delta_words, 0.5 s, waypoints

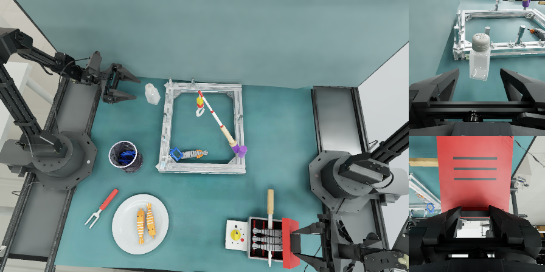R 245 639 -46, -60 80 7, -10 1 -100, 44. L -260 733 478, 96 24 -11, -11 -2 -99, 66. Camera 802, 1 93 36, 100 -1 0

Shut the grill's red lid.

R left 50 down 24 away 10 tipnear 2 cw 2 tipright 24 close 11 L tipaway 0 open 1
